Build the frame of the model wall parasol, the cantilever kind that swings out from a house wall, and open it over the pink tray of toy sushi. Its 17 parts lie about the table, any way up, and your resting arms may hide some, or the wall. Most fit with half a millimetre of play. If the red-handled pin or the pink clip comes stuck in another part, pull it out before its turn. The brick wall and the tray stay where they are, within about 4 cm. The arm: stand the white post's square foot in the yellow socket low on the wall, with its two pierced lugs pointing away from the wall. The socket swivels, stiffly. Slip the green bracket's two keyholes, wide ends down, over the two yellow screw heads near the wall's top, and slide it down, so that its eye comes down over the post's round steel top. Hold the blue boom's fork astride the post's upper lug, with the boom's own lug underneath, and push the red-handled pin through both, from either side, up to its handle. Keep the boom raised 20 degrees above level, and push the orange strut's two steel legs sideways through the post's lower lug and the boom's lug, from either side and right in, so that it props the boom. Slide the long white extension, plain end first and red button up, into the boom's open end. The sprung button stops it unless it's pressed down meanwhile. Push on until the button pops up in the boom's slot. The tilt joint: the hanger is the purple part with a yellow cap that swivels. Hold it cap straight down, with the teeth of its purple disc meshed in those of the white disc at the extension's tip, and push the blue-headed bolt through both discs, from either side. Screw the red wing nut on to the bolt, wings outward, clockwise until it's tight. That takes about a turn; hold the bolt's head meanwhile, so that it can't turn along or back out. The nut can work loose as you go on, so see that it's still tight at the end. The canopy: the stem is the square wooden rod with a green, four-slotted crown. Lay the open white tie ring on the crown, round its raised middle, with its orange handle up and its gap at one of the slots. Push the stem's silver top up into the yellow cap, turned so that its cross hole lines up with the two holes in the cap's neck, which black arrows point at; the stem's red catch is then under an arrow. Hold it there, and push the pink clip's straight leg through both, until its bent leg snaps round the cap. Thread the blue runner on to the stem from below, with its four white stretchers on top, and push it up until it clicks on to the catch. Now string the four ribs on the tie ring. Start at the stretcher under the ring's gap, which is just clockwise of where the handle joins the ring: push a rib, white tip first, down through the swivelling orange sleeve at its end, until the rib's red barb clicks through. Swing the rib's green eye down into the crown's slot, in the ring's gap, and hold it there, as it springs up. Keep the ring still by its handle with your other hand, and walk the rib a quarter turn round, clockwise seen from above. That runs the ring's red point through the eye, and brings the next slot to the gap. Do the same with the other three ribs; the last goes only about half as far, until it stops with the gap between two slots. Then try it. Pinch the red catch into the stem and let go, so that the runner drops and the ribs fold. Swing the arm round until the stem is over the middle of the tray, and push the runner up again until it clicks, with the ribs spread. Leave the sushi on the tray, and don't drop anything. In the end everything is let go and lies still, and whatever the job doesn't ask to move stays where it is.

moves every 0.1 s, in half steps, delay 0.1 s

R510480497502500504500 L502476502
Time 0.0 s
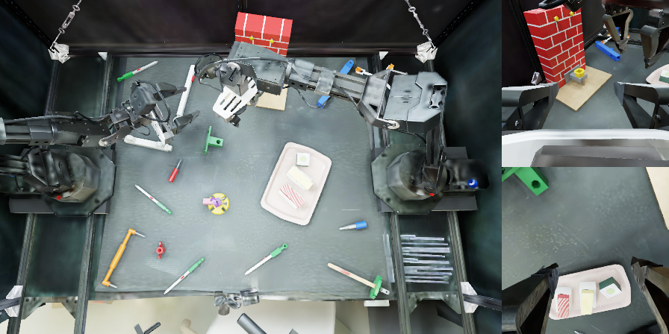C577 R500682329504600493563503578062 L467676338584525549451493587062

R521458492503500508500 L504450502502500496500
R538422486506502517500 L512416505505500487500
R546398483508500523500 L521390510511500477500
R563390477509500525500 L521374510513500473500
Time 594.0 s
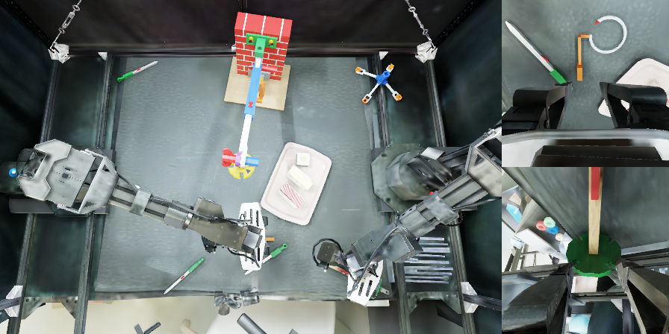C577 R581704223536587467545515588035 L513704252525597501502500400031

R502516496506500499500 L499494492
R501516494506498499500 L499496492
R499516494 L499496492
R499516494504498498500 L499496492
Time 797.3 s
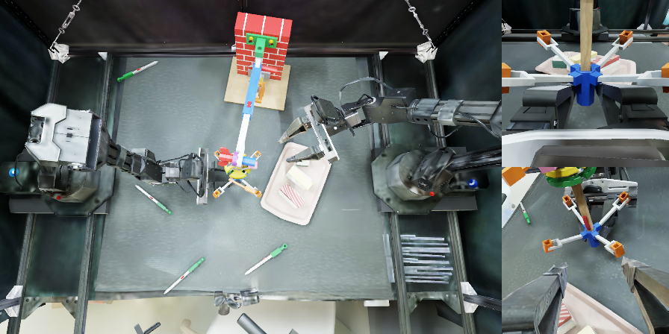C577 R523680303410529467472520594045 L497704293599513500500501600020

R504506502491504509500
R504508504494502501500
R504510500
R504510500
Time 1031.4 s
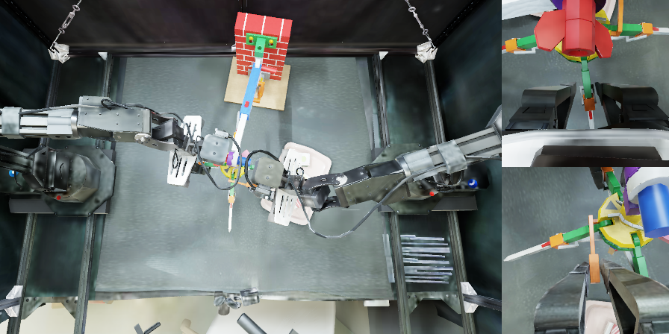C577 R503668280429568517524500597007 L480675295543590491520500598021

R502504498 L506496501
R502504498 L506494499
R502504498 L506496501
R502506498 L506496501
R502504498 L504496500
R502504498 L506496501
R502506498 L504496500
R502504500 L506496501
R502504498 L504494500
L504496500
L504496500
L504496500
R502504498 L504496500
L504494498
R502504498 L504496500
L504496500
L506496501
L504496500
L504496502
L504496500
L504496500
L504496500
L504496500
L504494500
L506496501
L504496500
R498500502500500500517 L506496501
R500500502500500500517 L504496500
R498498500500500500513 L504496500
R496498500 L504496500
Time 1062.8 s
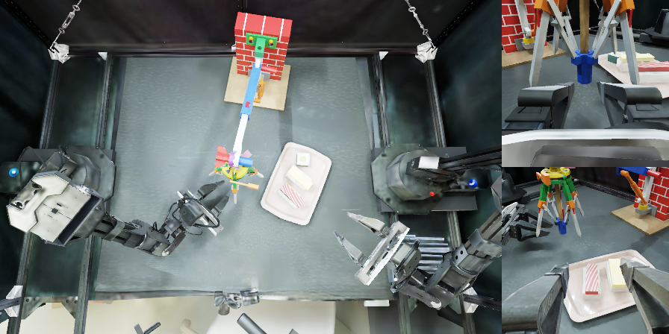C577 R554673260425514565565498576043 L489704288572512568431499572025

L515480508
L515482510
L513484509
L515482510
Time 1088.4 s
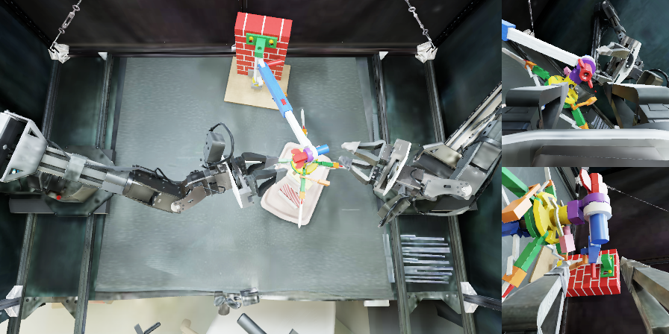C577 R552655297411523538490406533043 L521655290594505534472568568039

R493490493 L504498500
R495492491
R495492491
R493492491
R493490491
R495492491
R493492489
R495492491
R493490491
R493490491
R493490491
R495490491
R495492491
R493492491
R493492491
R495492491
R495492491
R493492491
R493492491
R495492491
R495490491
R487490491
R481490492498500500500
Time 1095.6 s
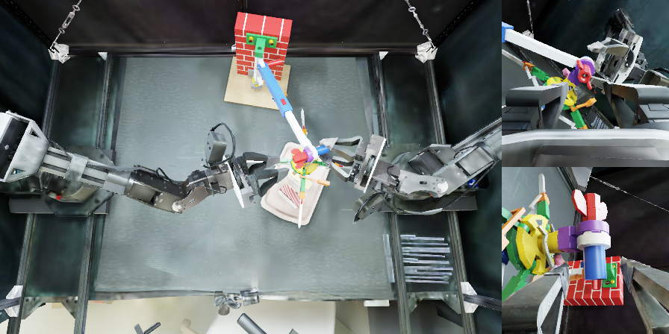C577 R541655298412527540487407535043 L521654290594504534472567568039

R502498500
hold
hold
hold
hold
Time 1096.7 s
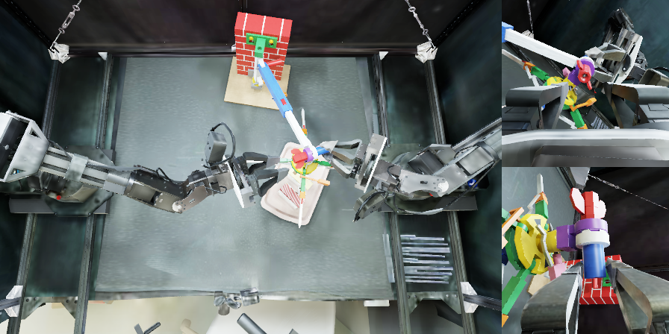C577 R541654299412527540488407536018 L521654290594504534472567568039

R500498498500498500482
R498498500502500500482
hold
hold
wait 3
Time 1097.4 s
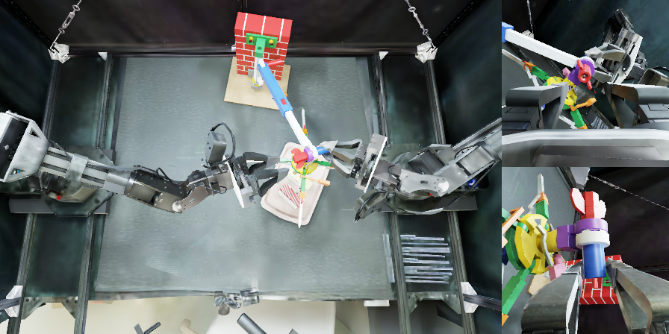C577 R541654299412527540488407536018 L521654290594504534472567568039

L504502502490500497500
L510502503481500492500
L512502505475500489500
L514498503477502489500
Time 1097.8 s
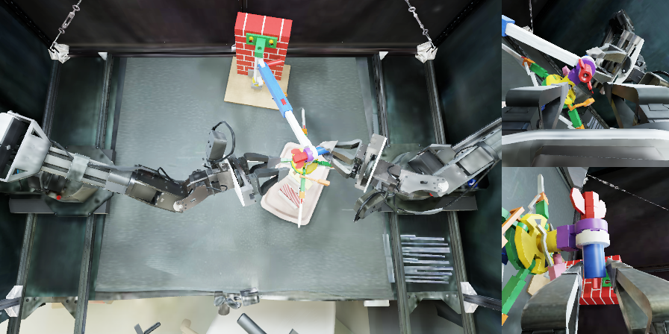C577 R541654299412527540488407535018 L522655291594504534475575561039

L514498503477502489500
L514498503477500489500
L514498503475500489500
L514498503475500489500
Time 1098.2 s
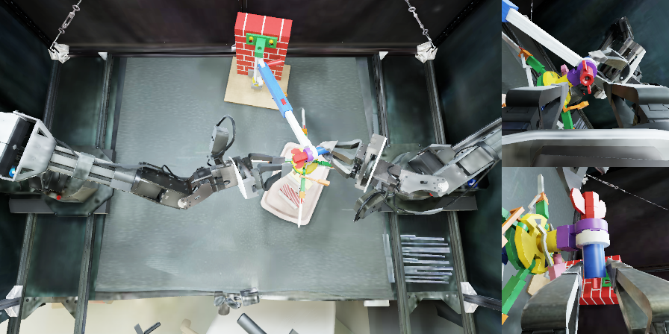C577 R541654299412527540488407535018 L524655291594504533479583551039

L513498505477500489500
L513496505477500489500
L515498506485500492500
L517494506492500495500
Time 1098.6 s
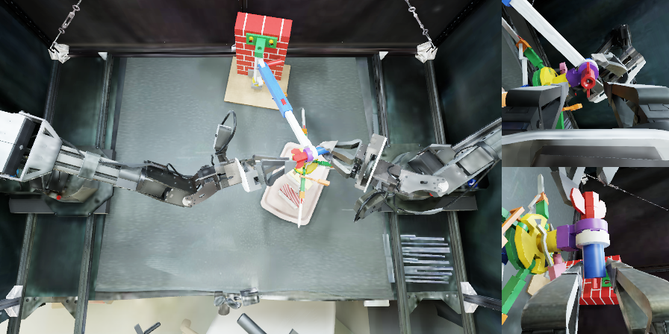C577 R541654299412527540488407535018 L527656292594503533484591537039

L515496506
L516496504
L515498506
L515496506
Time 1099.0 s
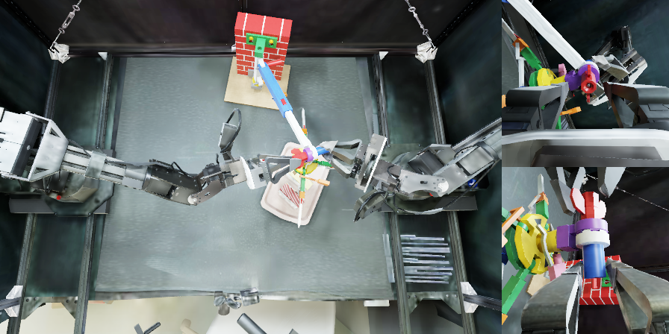C577 R541654299412527540488407535018 L529656293594503533484592537039

L510496503
L504494500
L502496498500502498461
L502494500500502498461
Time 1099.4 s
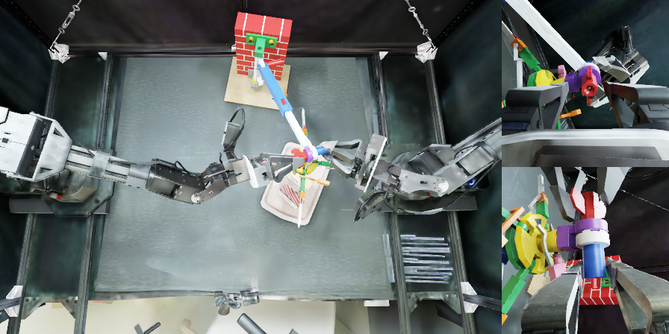C577 R541654299412527540488407535018 L530656293594503533484592537032

L500496500500500498474
L500500502500500500484
L500500504500500500484
L500502502500500502484
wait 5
L500500504
hold
hold
hold
hold
L500500504510500503490
L498500504517500506490
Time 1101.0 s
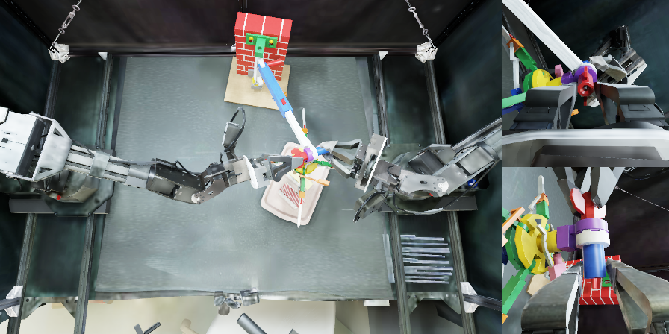C577 R541654299412527540488407535018 L530655293595502532485591539017

L498500504523500509490
L498500502525500509490
L498500502525500509490
L500500502525500509490
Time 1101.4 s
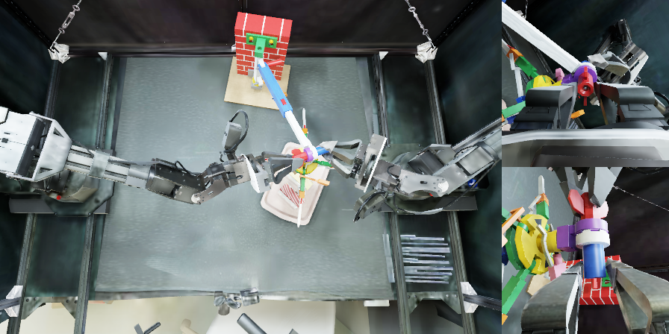C577 R541654299412527540487407535018 L530655293595502532481583553017

L504500504525500509490
L506500505525500511490
L504502502525500511490
L500500502527500509490
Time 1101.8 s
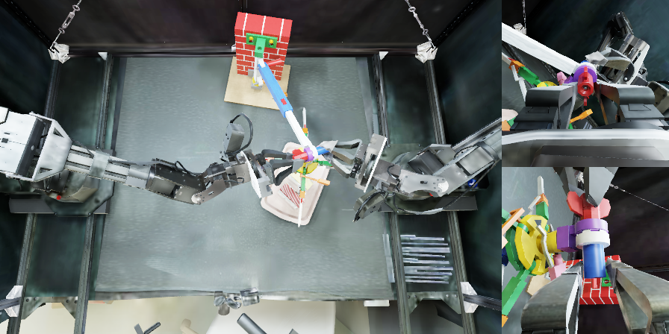C577 R541654299412527540488407535018 L530655293595502532477574564017

L498498502527500509490
L500500500500500500490
L500500500500500500490
hold
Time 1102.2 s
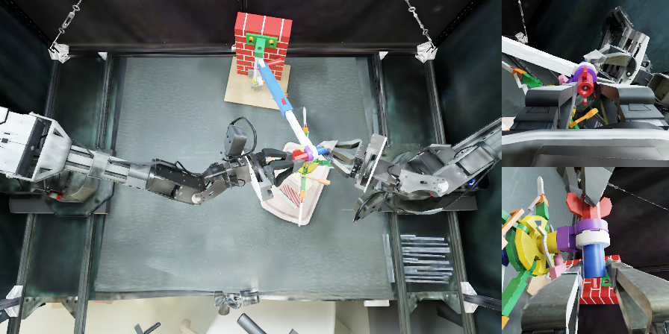C577 R541654299412527540488407535018 L530655293595502532475567570017

hold
hold
hold
L500500502510500503490
L500500500519500506490
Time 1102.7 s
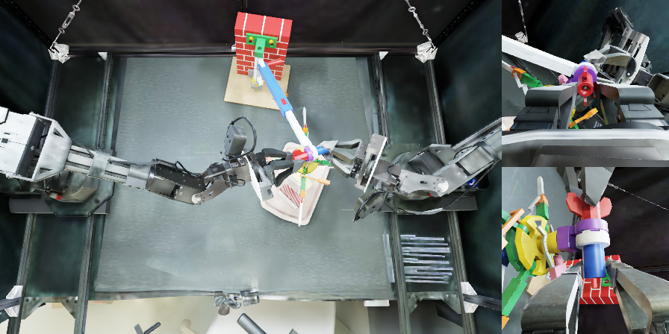C577 R541654299412527540488407535018 L530655293595502532474565571017

L498500502525500509490
L500500500500500500490
L500500500500500500490
hold
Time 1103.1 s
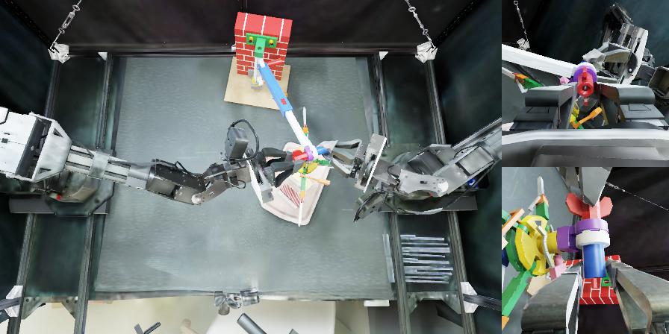C577 R541654299412527540488407535018 L530655294595502532473559576017

hold
hold
L500500500500500500521
L500498498500500500521
L500500500500500500517
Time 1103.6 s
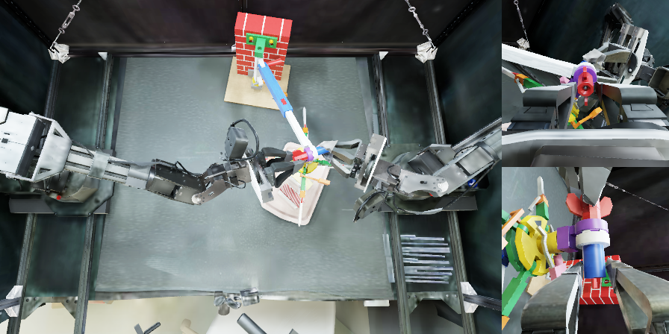C577 R541654299412527540488407535018 L530655294595502532473559576034

hold
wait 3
L500496498
hold
hold
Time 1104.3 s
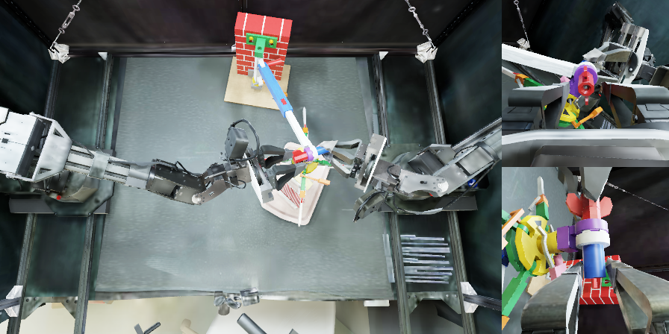C577 R541654299412527540488407535018 L530655294595502532473559576036

hold
hold
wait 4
R506502503500496500490
R513502505
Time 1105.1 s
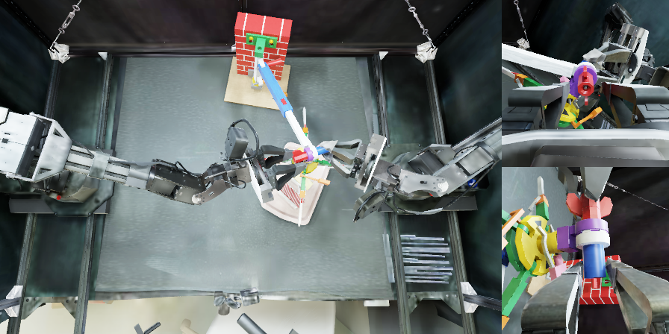C577 R541654299412527540488407535018 L530655294595502532473559576036

R517502508500494500490
R519506508502492498490
R517504508502492498490
R517506508502492498490
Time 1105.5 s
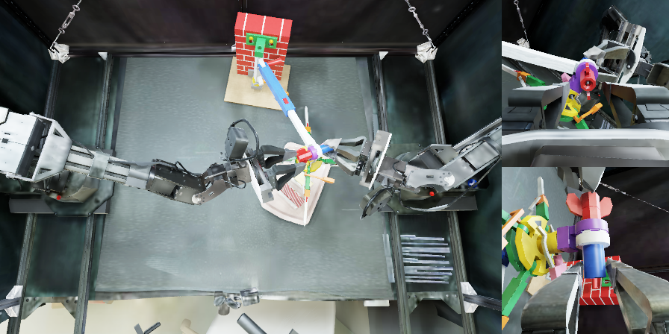C577 R544654300411527537486407535018 L530655294595502532473559576036

R517506508502492500490
R519506510502492500490
R504504498502496500490
R493504491500500500490
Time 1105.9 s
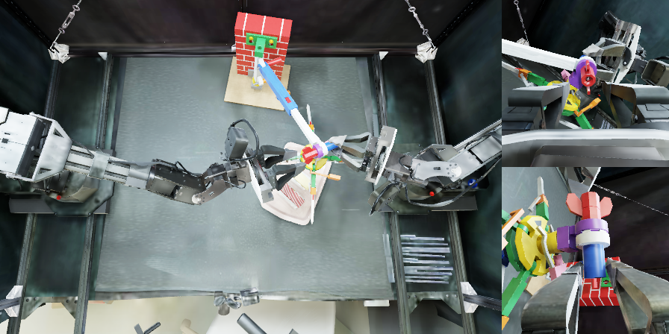C577 R546654301410527533486407535018 L530655294595502532473559576036

R485502488502502500490
R489500489
R487500489500502498490
R487502489500504500490
